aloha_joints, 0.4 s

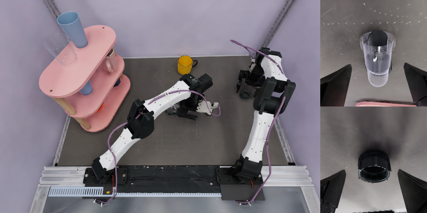R joints -16 143 130 -75 0 3, 439 -436 35, 2 0 -100, -33 -94 0, 89. L joints -53 145 141 -80 1 58, 323 -73 65, 5 -11 -99, -93 35 -8, 88. Camera -107 21 854, 49 3 -87, 0 -100 -4
[-0.932, 2.532, 2.464, -1.389, 0.019, 1.019, 0.99, -0.288, 2.494, 2.268, -1.308, -0.004, 0.052, 1.00]

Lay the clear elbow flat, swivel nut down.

[-0.929, 2.526, 2.365, -1.314, -0.019, 1.025, 0.99, -0.297, 2.495, 2.250, -1.295, 0.000, 0.087, 1.00]
